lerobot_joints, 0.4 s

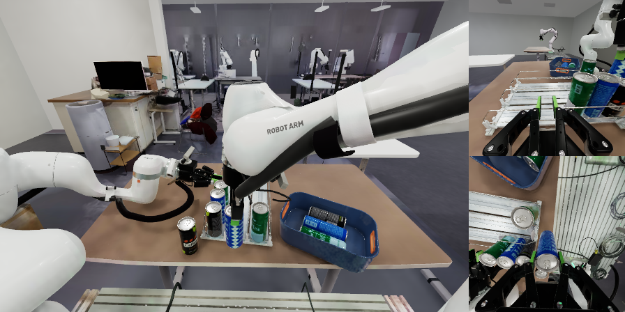R joints 29 -16 29 -131 11 121 140, 240 20 176, 0 7 -100, -100 -3 0, 54. L joints -118 -75 102 -126 -15 143 108, 516 98 95, -12 -98 -16, -99 12 1, 26. Camera -155 7 569, 88 3 -47, 3 -100 -1
{"right_j1.pos": 28.8, "right_j2.pos": -15.5, "right_j3.pos": 29.1, "right_j4.pos": -131.1, "right_j5.pos": 11.3, "right_j6.pos": 121.4, "right_j7.pos": 139.7, "right_grip.pos": 64, "left_j1.pos": -117.8, "left_j2.pos": -75.4, "left_j3.pos": 102.3, "left_j4.pos": -125.7, "left_j5.pos": -14.6, "left_j6.pos": 142.9, "left_j7.pos": 108.0, "left_grip.pos": 30}

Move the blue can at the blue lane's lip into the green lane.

{"right_j1.pos": 29.0, "right_j2.pos": -16.2, "right_j3.pos": 29.1, "right_j4.pos": -131.4, "right_j5.pos": 11.5, "right_j6.pos": 121.3, "right_j7.pos": 139.8, "right_grip.pos": 16, "left_j1.pos": -118.1, "left_j2.pos": -75.2, "left_j3.pos": 103.0, "left_j4.pos": -125.5, "left_j5.pos": -14.3, "left_j6.pos": 143.2, "left_j7.pos": 108.2, "left_grip.pos": 30}
